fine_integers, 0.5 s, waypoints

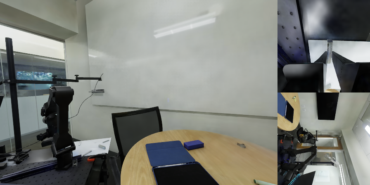R -118 105 78, 17 3 -98, -28 96 -2, 8. Camera 433 -491 436, -10 99 -7, 99 10 -4
-11801,10509,7834,-4254,29342,85,780

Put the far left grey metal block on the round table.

-506,15821,17875,4054,29504,-723,0
